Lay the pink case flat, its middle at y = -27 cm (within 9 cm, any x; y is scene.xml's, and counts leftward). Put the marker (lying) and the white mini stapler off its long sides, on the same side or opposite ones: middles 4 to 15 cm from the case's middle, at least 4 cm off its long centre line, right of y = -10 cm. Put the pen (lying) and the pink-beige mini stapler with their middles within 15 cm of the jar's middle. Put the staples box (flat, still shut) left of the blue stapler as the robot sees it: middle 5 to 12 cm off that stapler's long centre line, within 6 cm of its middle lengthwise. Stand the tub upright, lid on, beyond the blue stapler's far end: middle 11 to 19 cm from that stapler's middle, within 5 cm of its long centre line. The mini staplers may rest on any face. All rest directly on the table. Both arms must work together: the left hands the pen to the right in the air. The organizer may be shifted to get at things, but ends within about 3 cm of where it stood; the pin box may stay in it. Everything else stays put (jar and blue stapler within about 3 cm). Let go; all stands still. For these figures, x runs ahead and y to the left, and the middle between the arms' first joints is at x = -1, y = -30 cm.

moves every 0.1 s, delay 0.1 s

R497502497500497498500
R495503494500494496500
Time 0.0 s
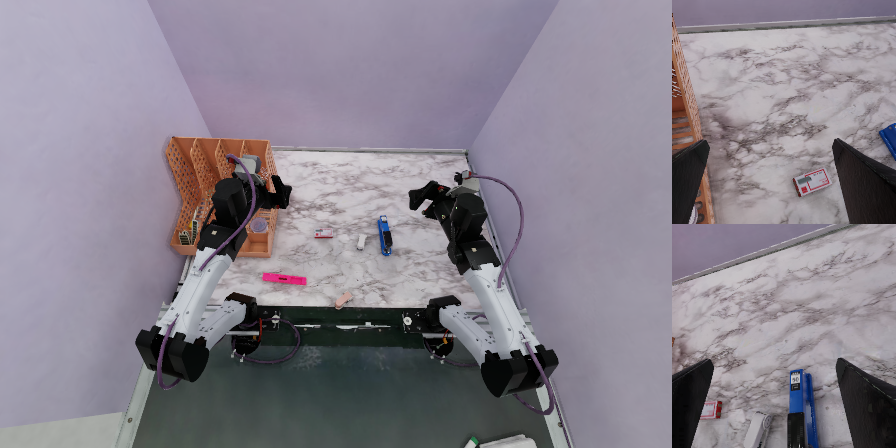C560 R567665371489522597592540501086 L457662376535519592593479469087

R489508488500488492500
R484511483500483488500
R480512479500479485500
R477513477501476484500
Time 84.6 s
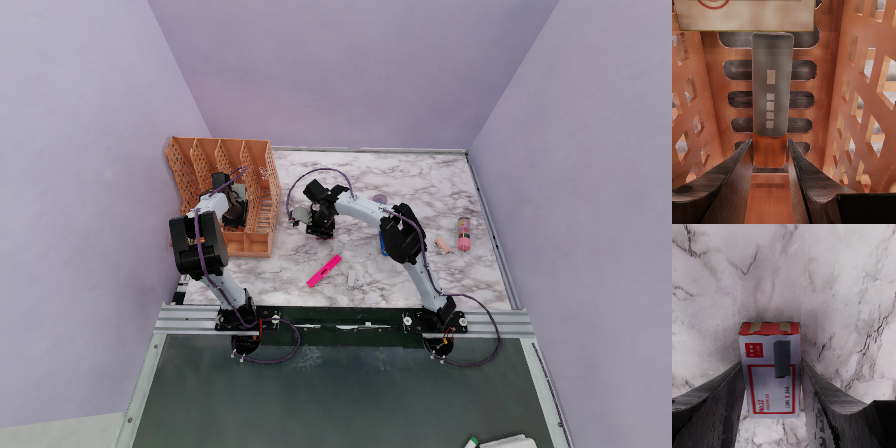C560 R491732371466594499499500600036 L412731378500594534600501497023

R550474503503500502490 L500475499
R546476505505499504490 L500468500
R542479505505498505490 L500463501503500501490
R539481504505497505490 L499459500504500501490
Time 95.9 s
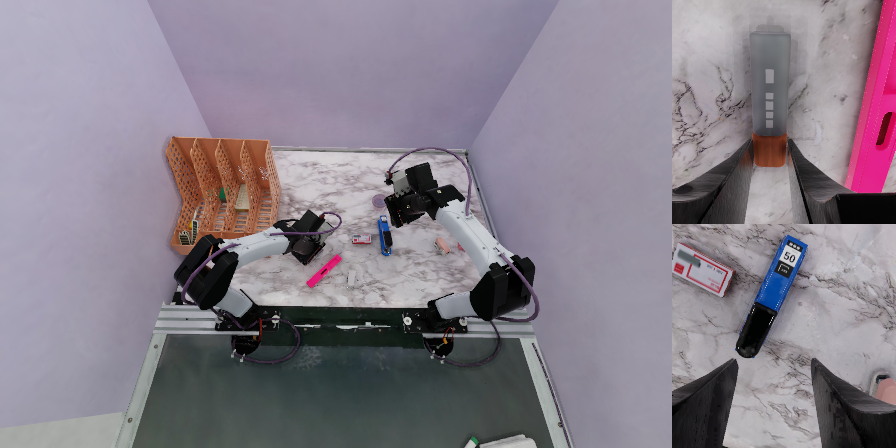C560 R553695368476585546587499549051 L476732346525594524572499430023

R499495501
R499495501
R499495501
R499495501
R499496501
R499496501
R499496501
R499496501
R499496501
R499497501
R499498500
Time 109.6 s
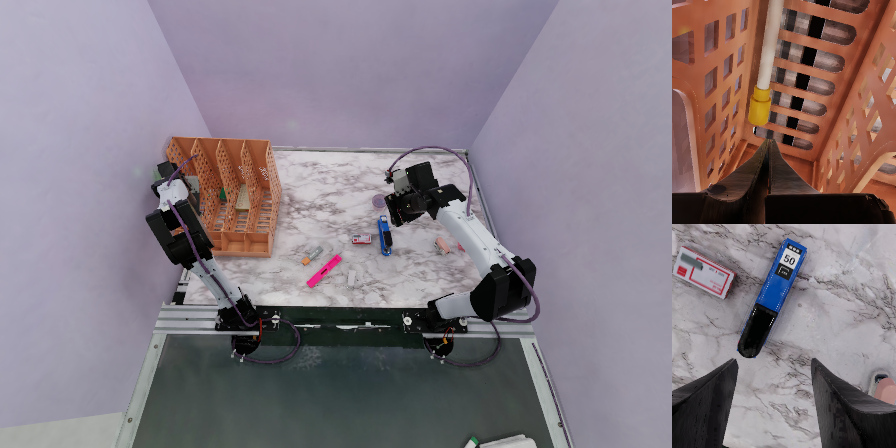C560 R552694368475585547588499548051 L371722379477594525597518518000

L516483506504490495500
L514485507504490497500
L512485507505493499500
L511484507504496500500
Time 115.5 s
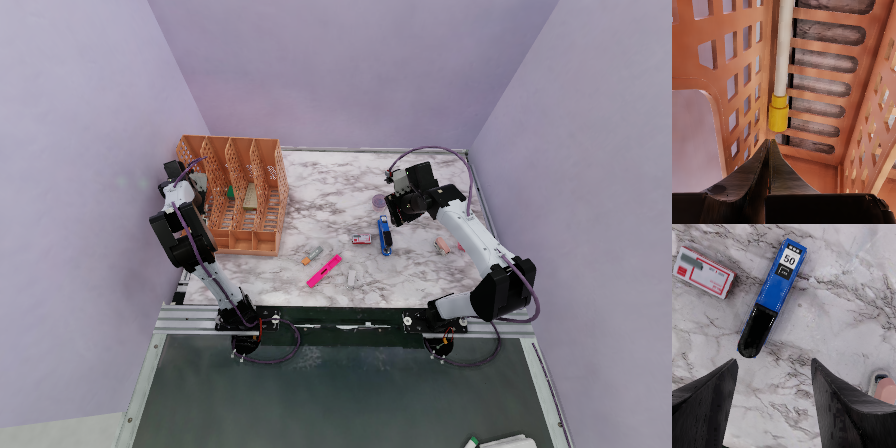C560 R552693368475585547588499548051 L373721383476591533597524504000

L487508494497500504500
L488508493498499504500
L488508493498499504500
L489508493497499503500
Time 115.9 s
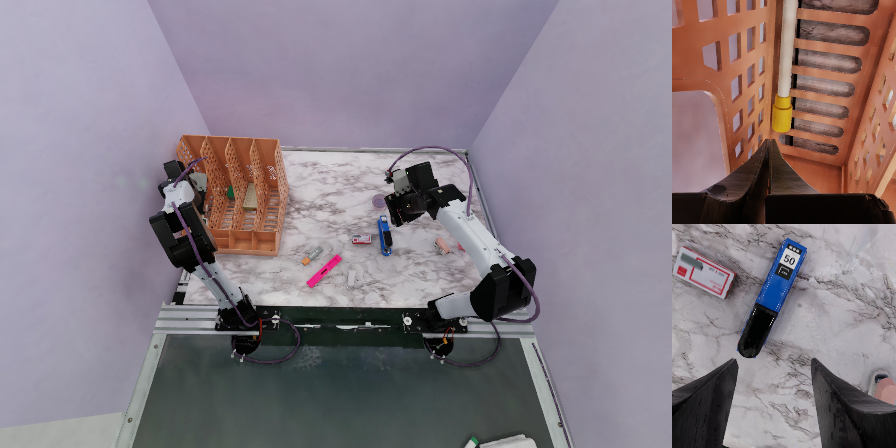C560 R552693368475585547588499548051 L373721383475591533597525503000

L489507493497499503500
L489506493497499503500
L489506493497499503500
L489506494497499503500
L489506494498499503500
L489506493498499503500
L489506493497499503500
L489506494497499503500
L489506494497499503500
L489506493497499503500
L489506495497500503500
L490507496497502504500
L490507497498504504500
L490507499498506504500
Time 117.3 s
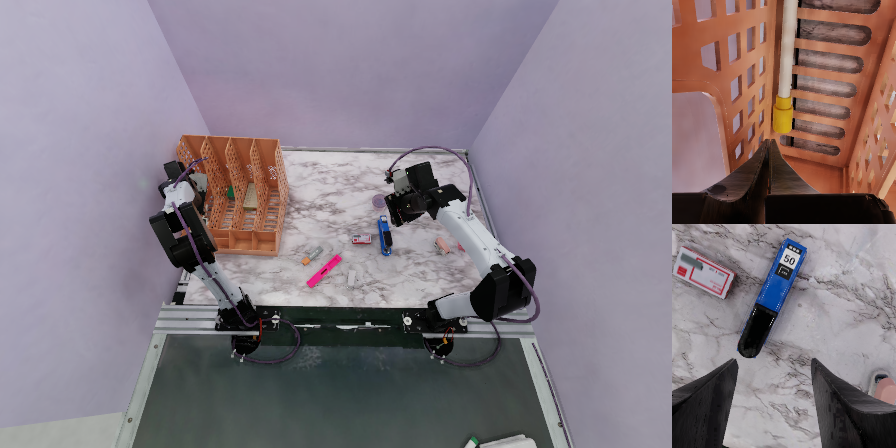C560 R552693368475585547588499548051 L373721383475591533597525502000

L491510499498505504500
L492512498498504503500
L493514497498502503500
L494516496498501502500
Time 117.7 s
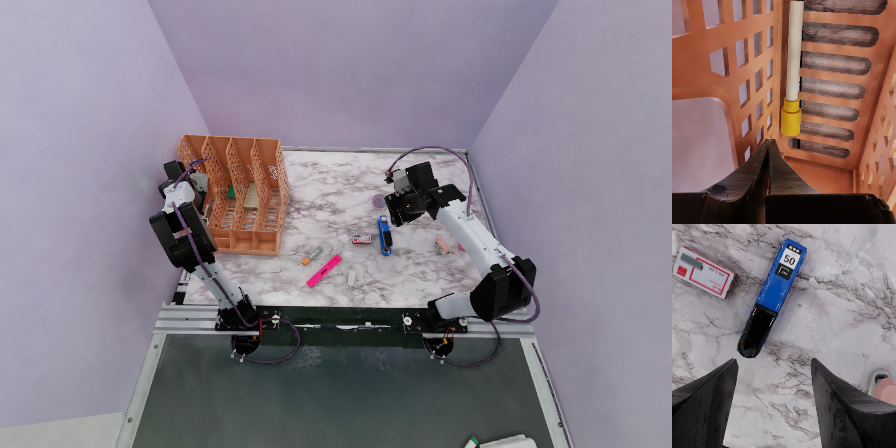C560 R552693368475585547588499548051 L372721384475590535596528498000

L494518496497501502500
L494518496497500502500
L494519496497500502500
L495522496497499502500
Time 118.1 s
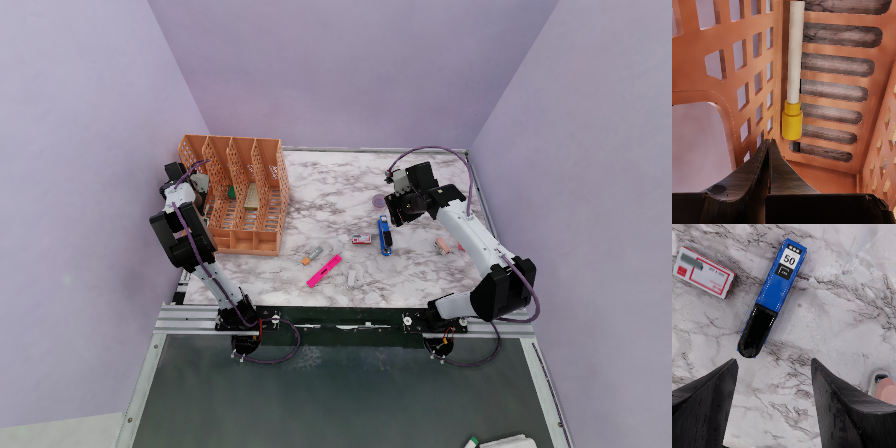C560 R552693368475585547588499548051 L372722384475590535596528498000

L495524496497499501500
L495525495497499501500
L495523495496499501500
L495524495496499501500
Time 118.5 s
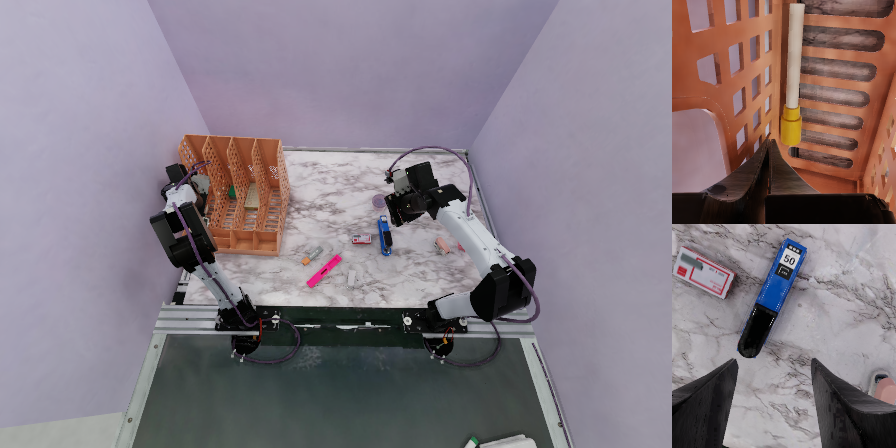C560 R552693368475585547588499548051 L372724384474589536596528498000

L495524495496499501500
L495524495496499501500
L495523495495499501500
L495521495495499501500
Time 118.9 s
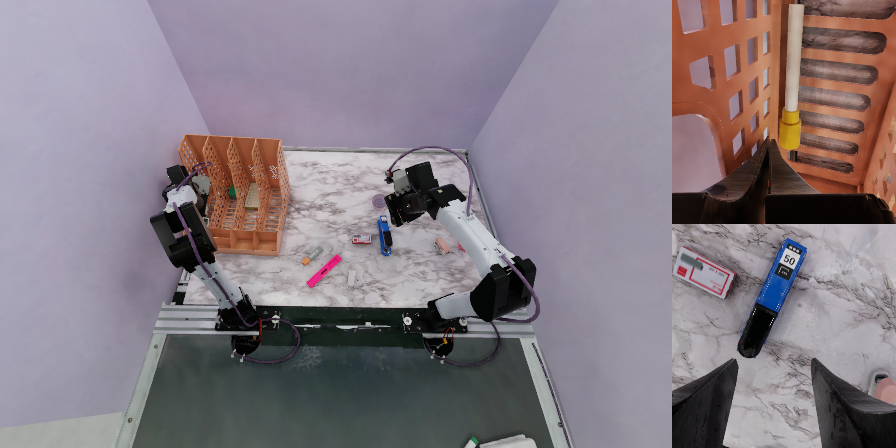C560 R552693368475585547588499548051 L372725384474589537596528498000

L495520495495499501500
L494520495495499501500
L494519494495499501500
L494519495495499501500
L494519495495499501500
L494519495495499501500
L494519495495499501500
L494519495495499501500
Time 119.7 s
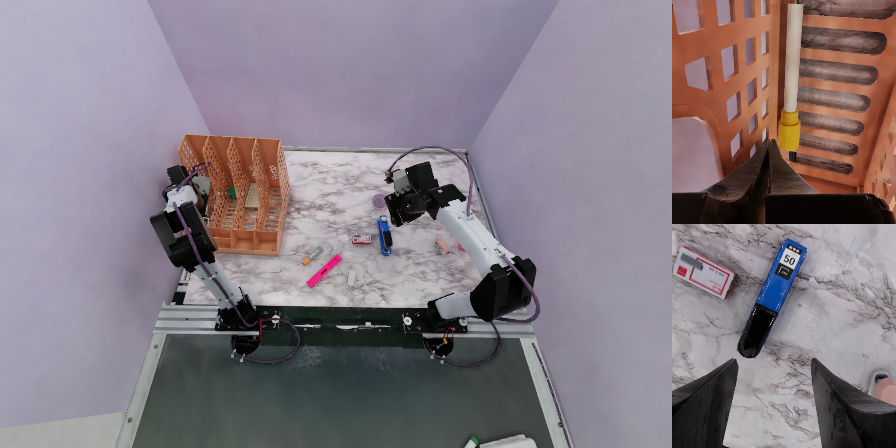C560 R552693368475585547588499548051 L372726384474590536596528499000

L494517495496499501500
L494510496498500502500
L495504497
L495503497
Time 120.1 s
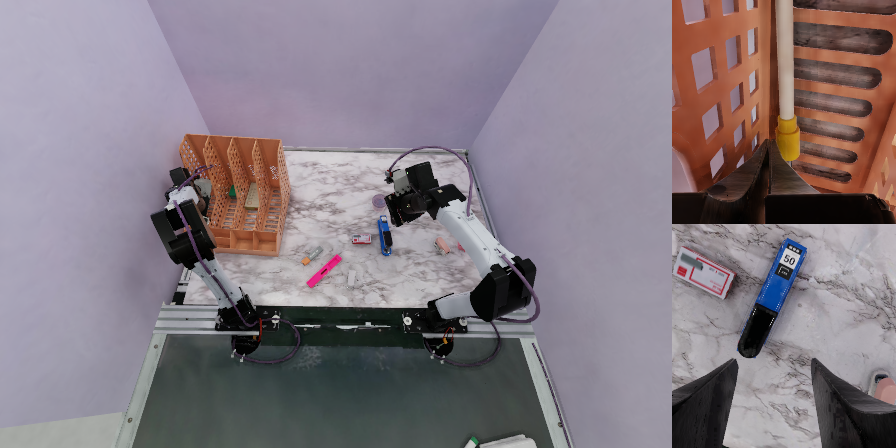C560 R552693368475585547588499548051 L372729384475591533596527498000

L495503497
L495503497
L495503497
L496503497
L496503497
L498503496
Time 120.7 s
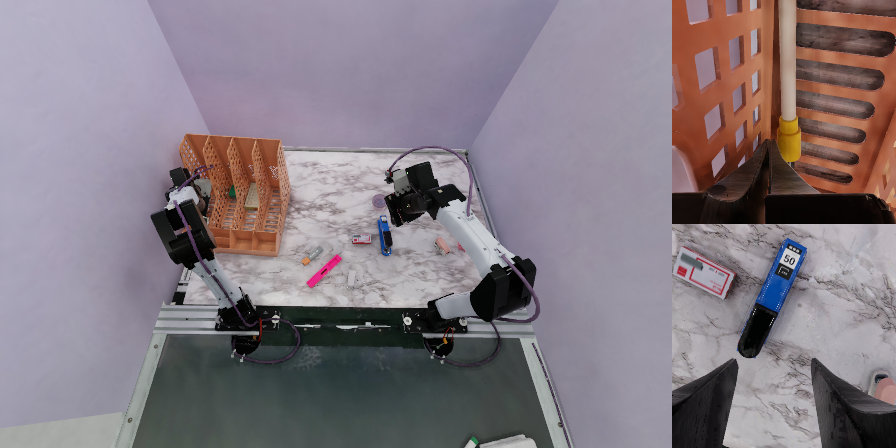C560 R552693368475585547588499548051 L371729384474590534596529499000

L499503496
L499503496
L500503496
L500503496
L500503496
L500503496
L500503496
L500503496
L502503496498501498500
L505504496498501496500
L510504495497501492500
L515504496497500489500
L518504495497501485500
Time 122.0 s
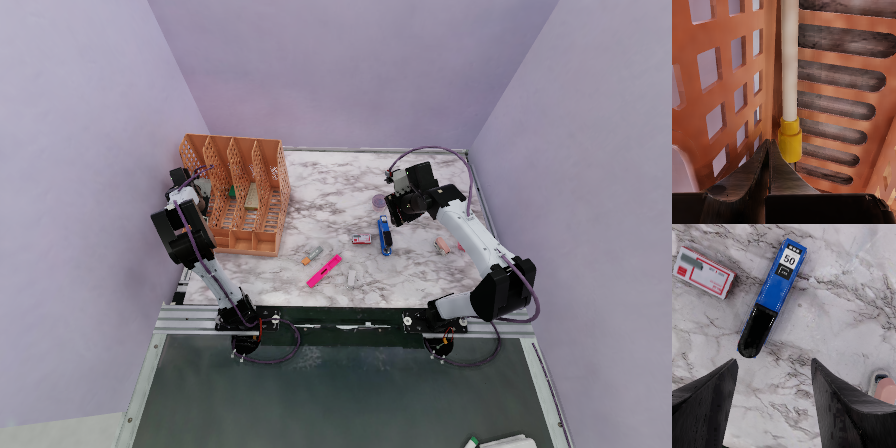C560 R552693368475585547588499548051 L371729384474590534596528499000

L521502496497501483500
L519494498499502483500
L519492499500502483500
L516491499500501485500
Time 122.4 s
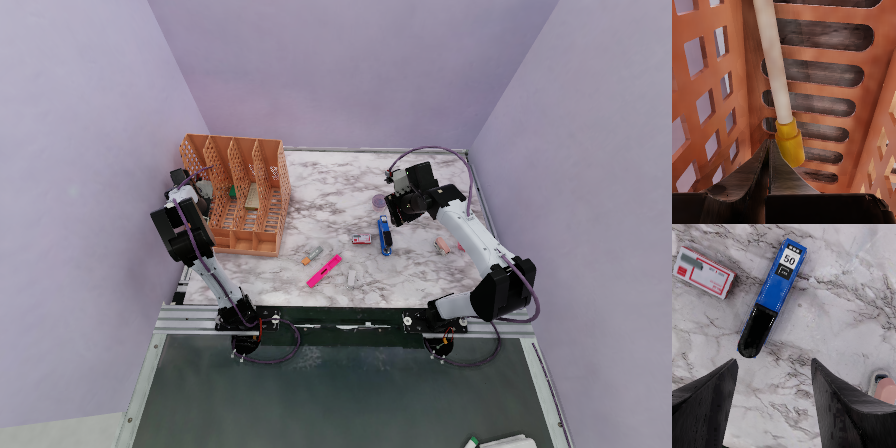C560 R552693368475585547588499548051 L375732383484594531598519495000

L513491499501500488500
L511489499501499490500
L509487500501498492500
L508482500502498493500
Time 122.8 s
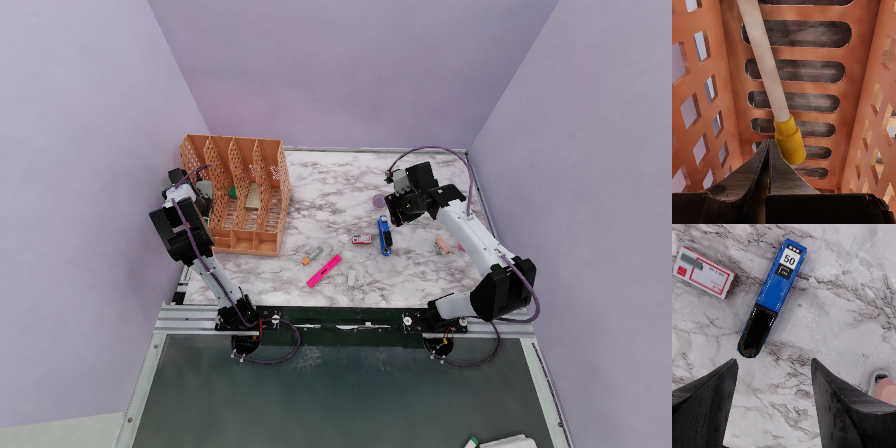C560 R552693368475585547588499548051 L377732383491595530599512493000

L506478501503498494500
L505471503504498495500
L504463505505498497500
L503457508506497499500
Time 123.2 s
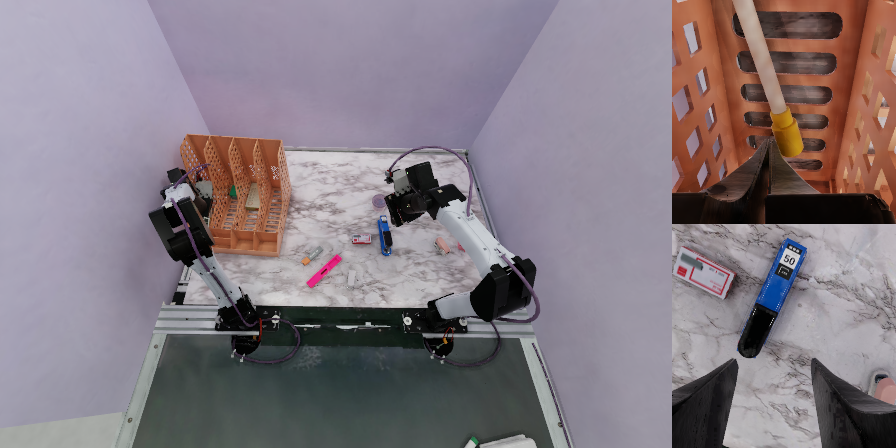C560 R552693368475585547588499548051 L378731382494596529599508493000

L501454509507496500500
L501461507506496500500
L500470505506496500500
L501478503505496500500
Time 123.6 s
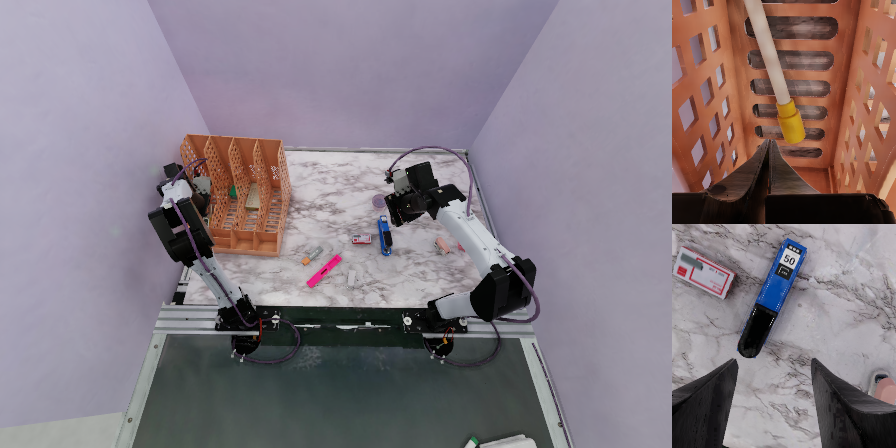C560 R552693368475585547588499548051 L377726383494595530599509493000

L501483502505496499500
L501486502505496499500
L501486502505496499500
L502486502505496499500
L502484503505496499500
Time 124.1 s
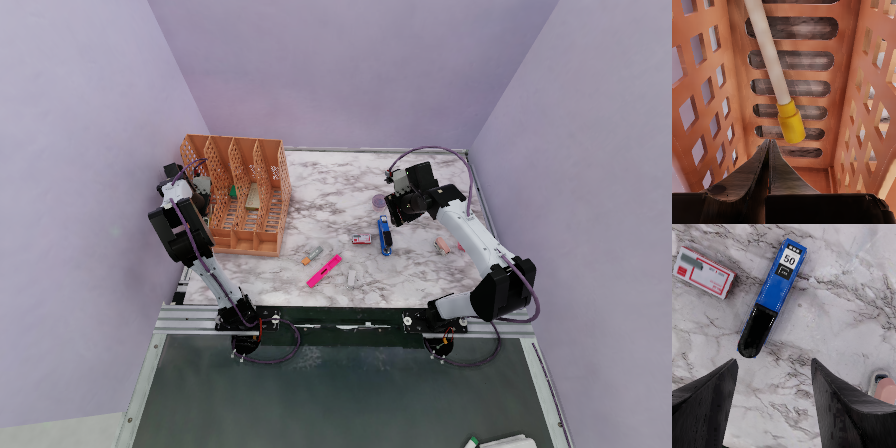C560 R552693368475585547588499548051 L378727383494595530599509493000

L501484503505496500500
L501483503505496499500
L501483503505496499500
L501483502505496499500
L501483503505496499500
L501483503505496499500
L502483503505496499500
L502483503505496499500
L502483503505496499500
L501483503505496499500
L501483503505496499500
L501484503504496500500
L502485503504497500500
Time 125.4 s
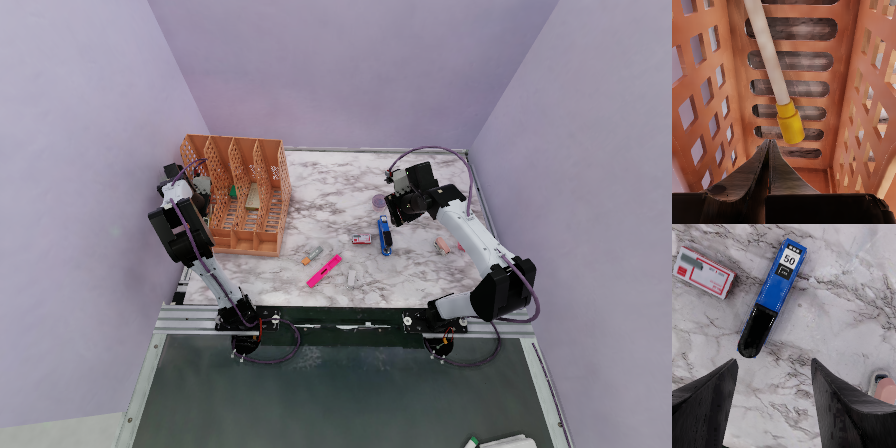C560 R552693368475585547588499548051 L378727383494595531599509493000

L501485502504497500500
L500485502504497500500
L501486502504497499507
L503487502504497498507
L505488503503498496511
L507489503503499495508
